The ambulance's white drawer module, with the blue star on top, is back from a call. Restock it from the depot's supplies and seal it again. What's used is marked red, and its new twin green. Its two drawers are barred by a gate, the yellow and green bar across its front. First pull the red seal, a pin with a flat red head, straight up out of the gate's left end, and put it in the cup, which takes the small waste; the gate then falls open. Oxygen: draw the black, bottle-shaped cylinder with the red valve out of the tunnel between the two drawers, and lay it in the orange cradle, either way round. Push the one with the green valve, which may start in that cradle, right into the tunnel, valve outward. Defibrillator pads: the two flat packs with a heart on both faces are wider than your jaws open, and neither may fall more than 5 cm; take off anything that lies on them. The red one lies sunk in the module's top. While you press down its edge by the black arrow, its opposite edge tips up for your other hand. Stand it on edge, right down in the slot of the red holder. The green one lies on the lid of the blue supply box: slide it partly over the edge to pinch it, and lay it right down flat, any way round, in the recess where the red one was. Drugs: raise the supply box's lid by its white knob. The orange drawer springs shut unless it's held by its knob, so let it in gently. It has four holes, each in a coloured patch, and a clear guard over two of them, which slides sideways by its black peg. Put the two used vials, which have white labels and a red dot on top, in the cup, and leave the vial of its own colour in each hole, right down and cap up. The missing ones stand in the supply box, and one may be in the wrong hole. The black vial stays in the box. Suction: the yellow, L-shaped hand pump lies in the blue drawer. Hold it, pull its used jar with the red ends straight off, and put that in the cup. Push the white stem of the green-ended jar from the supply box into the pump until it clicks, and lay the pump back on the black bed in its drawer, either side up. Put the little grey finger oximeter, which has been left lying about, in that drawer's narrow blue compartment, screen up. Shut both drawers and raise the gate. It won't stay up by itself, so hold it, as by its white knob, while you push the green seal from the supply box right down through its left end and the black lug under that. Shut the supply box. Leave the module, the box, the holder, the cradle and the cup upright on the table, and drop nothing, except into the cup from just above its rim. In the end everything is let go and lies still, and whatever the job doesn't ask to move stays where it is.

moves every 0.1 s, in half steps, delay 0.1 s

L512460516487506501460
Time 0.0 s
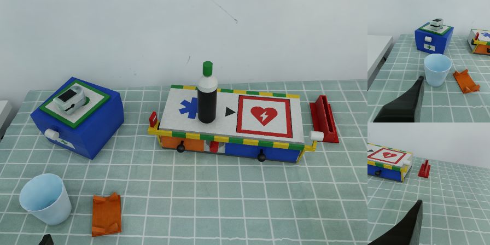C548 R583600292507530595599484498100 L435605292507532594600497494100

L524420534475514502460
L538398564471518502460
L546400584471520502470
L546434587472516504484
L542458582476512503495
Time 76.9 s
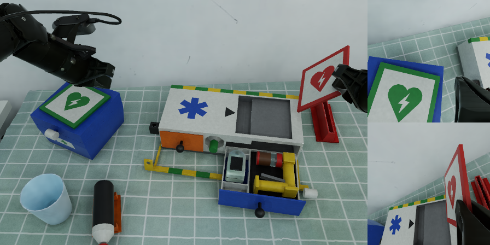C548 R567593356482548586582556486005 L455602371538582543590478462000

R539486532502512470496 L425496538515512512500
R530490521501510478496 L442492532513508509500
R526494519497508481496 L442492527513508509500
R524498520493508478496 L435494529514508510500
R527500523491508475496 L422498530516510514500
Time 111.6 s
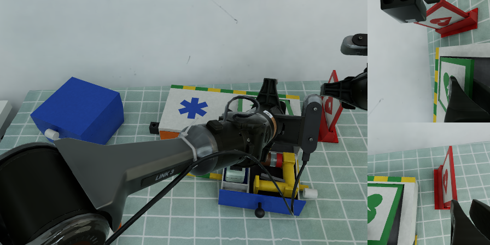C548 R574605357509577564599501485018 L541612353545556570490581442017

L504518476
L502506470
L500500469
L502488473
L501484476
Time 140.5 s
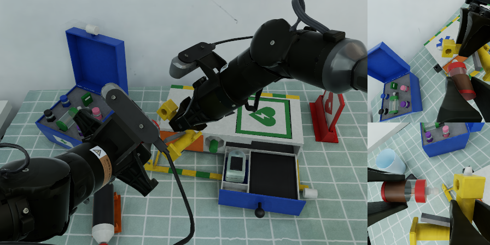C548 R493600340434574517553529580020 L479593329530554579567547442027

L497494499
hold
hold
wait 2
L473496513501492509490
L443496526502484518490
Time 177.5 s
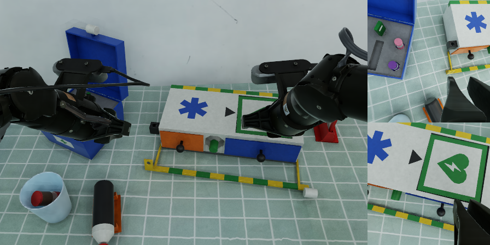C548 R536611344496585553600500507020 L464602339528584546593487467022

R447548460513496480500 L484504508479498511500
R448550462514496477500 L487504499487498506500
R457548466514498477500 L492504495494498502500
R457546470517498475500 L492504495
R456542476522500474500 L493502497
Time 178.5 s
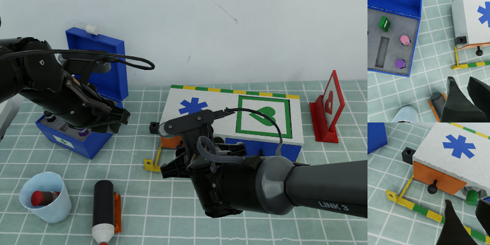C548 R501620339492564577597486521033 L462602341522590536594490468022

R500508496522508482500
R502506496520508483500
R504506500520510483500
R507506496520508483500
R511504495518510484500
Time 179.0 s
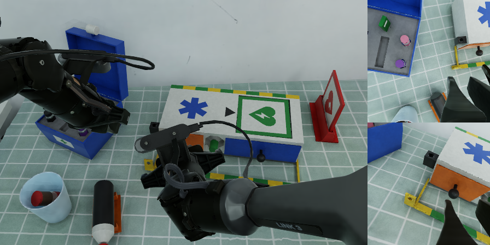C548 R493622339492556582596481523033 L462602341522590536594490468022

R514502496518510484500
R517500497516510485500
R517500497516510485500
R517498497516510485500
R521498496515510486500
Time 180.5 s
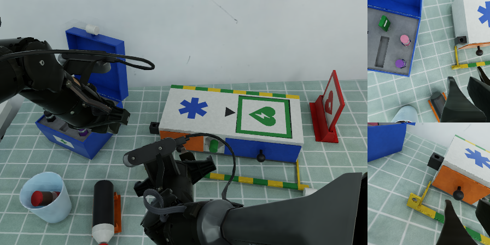C548 R491623339497547588594472518033 L462602341522591536594490468022

hold
hold
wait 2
R502510515
R504518528
R502520534500502500500
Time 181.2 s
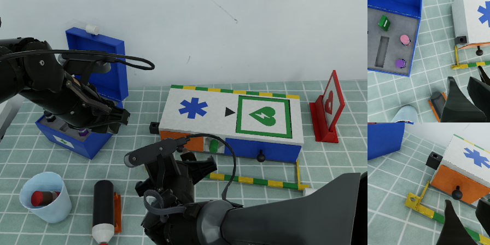C548 R492624339498547588594470518033 L462602341522591536594490468022

R499512529
R494504525
R492502524502498506500
R492504524502498506500
R492504524502500506500
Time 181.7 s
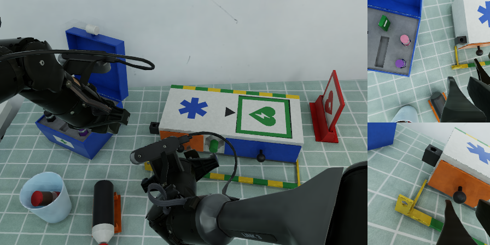C548 R493628343500547588593469517033 L462602341522591536594490468022

R491502523502500506500
R491502523500500507500
R492502521
R492498517
R491496513
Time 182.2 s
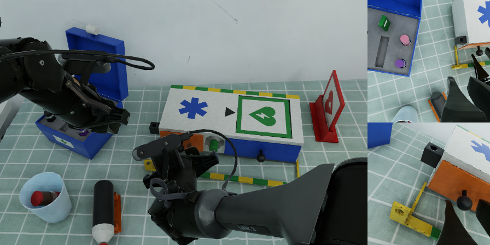C548 R494630347500547588594469516033 L462602341522591536594490468022

R491494508
R491494508
R491494508
R491494508
R494494506
R495496503
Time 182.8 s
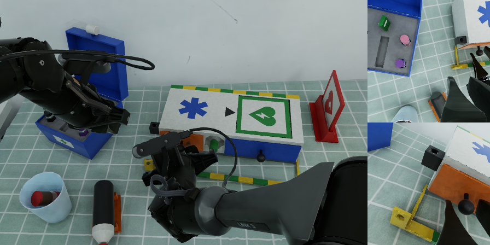C548 R493630348499547588594471516033 L462602341522591536594490468022

hold
hold
R500500500500500500467
R502500499499500498467
R500502500499500498482
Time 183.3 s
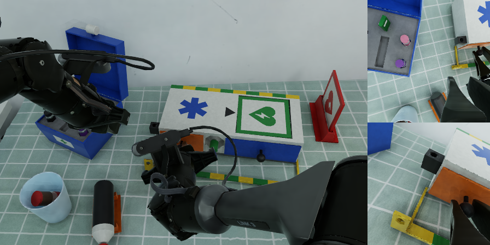C548 R493629348499546589594471516018 L462602341522591536594490468022

R499502498500498500483
R499502498500498500483
R499502498500498500483
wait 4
R495502484
R492502469
R489502448
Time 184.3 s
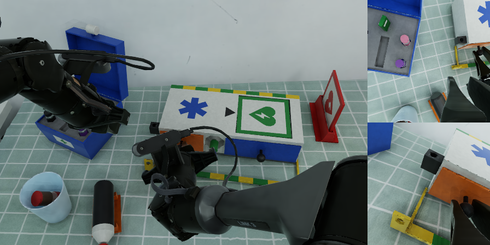C548 R493629348499546589595471516018 L462602341522591536594490468022

R487502428
R485502413
R485502408
R485502413
R486502421
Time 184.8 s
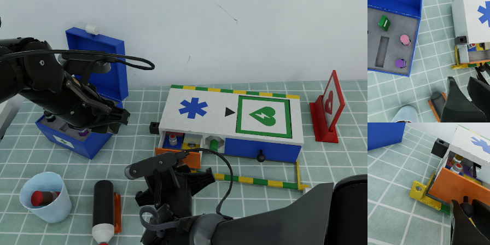C548 R491629336498546589594472516018 L462602341522591536594490468022

R489502434
R492502453
R493502459
R494502461496502498490
R493502459
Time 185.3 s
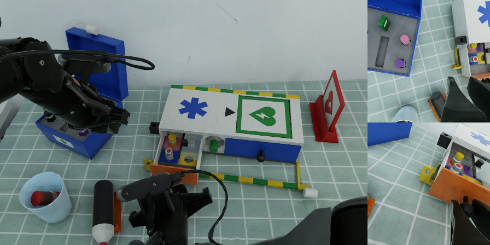C548 R489629327499545589594471516018 L462602341522591536594490468022

R494502461
R494502464
R495502465
R495502465
R494502468
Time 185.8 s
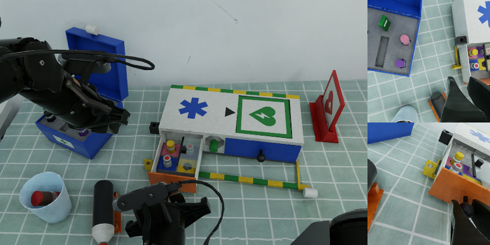C548 R488629323500546589594471515018 L462602341522591536594490468022

R495502473
R496500479
R497502481
R498502482
R497500483
R497500483
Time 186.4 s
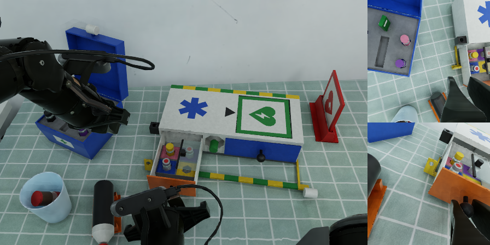C548 R488629321500546589594471515018 L462602341522591536594490468022

R498502485
R498500489
R500500496
hold
hold
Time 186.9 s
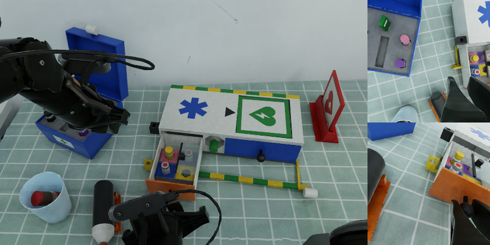C548 R488629319500546589594471515018 L462602341522591536594490468022

hold
L524514501501496502500
L550530504502490506500
L558534506502490506500
L563540510504490507500
L562538513506490506500
L561534514506490506500
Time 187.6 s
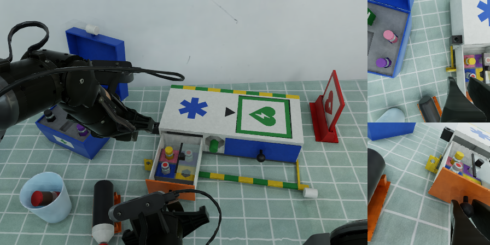C548 R488629319500546589594471515018 L471608341516592537597493475022

L542520511507492503500
L536512513507494503500
L537506514508496502500
L537508514508496502500
L535506514507498500500
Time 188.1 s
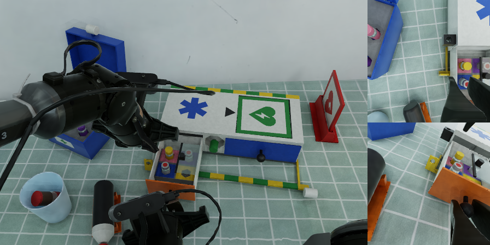C548 R488629319500546589594471515018 L478614341510592538598498481022

L531504511506498501500
L529502512
L528502511
L524504508504500500500
L524506508506498501500
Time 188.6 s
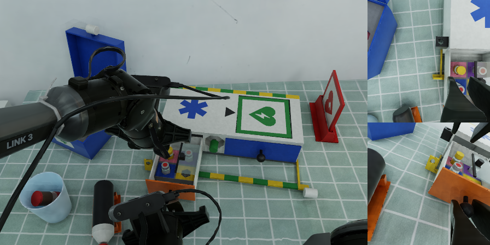C548 R488629319500546589594471515018 L483617342507592539599499483022

L520502509
L517496508
L513494509
L513494509
L513494509
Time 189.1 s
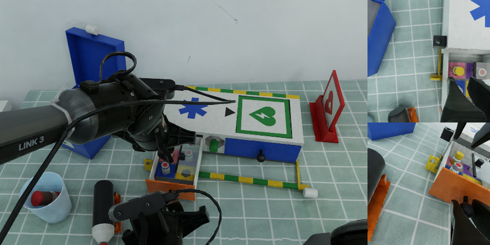C548 R488629319500546589594471515018 L484618342506591540599501485022

L513494509
L509494506
L507496503
L504498502
hold
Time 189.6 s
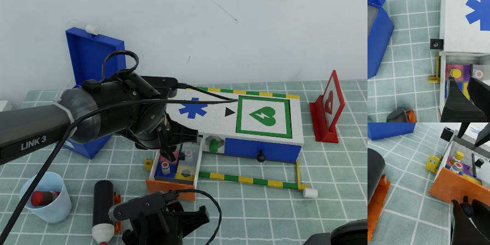C548 R488629319500546589594471515018 L485617343507591542599500484022

hold
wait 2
L504516507
L509526514
L511532514499502498500
L509526511
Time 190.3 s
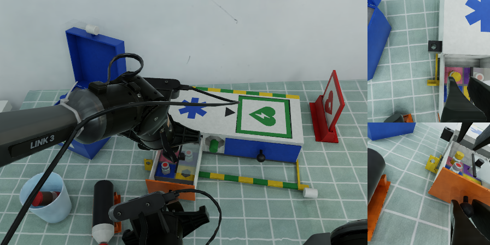C548 R488629319500546589594471515018 L486619344507591542599500483022

L504520507
L500518504
L498512501
L497514499
L494518499
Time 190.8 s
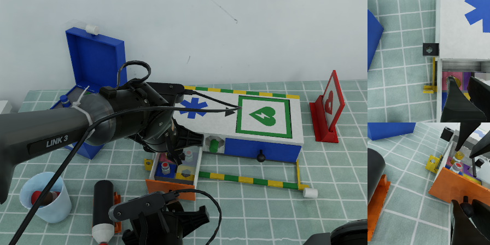C548 R488629319500546589594471515018 L488623345508590542598499482022

L494524499
L493526497
L492520495
L491520494
L489520490495498503500
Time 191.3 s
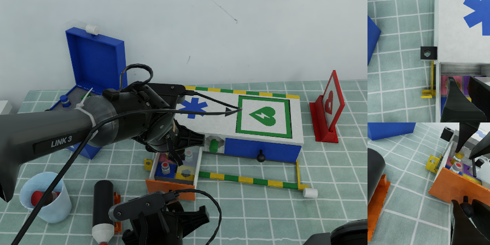C548 R488629319500547589594471515018 L488624347509589544598498482022

L489520490495498503500
L489520490495498503500
L489520490495498503500
L489518490495498503500
L491516489495498503500
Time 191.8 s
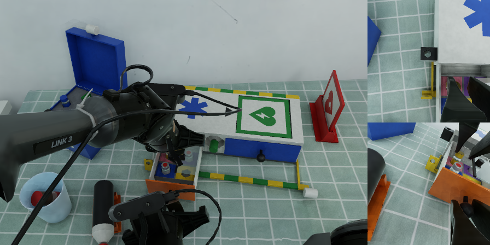C548 R488629319500547589594471515018 L488624347509589544598499482022

L493516488495498503500
L493514488495498503500
L491514489495498503500
L491514489493498504500
L491514489493498504500
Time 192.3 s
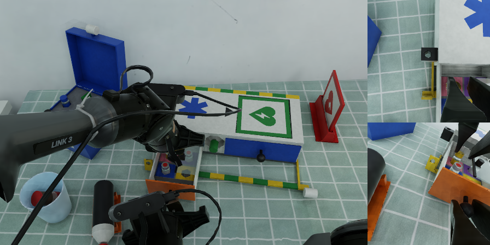C548 R488629319500547589594471515018 L488624347509589545598499482022

L491514489493498504500
L492514491495500503500
L492514491495500503500
L491514489493500504500
L493514488493500504500
L491494486493498504500
L489474483492498505500
L491476486493498504500
L495480492
L500478500
L504478502
L504478502
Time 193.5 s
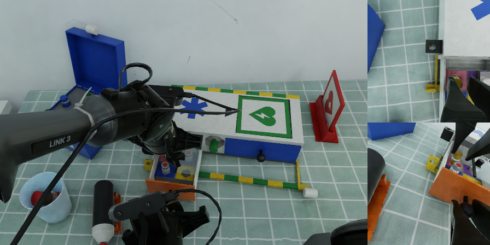C548 R488629319500547589594471515018 L487624345506591541599501483022

L505476504
L503478505
L504478507
L506480510507502496500
L507484507
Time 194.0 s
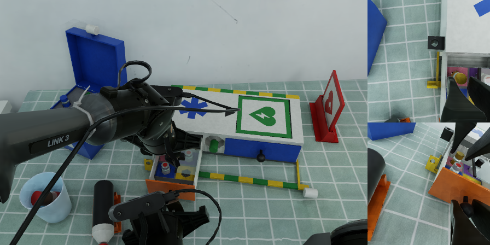C548 R488629319500547589594471515018 L486623344505592539599502484022

L506490506
L505496504
L503498505
L502498503
hold
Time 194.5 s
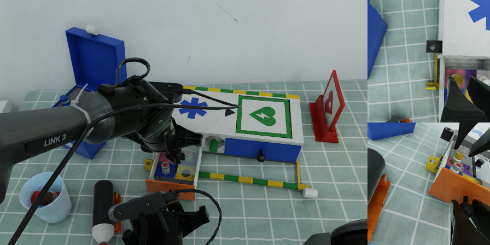C548 R488629319500547589594471515018 L486622345506591541599501483022

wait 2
L503500501
L504500502502500499500
L504508502
L501514502
L499516498
L498524497
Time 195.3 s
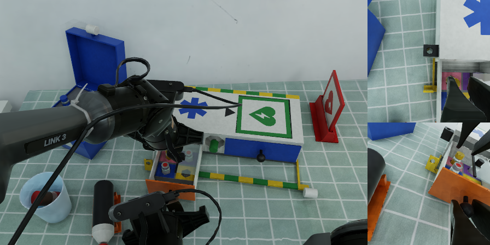C548 R488629319500547589594471515018 L488621346509590543598499483022

L495530496
L495534496
L495538496496500505500
L494534494496500505500
L493530493495500503500
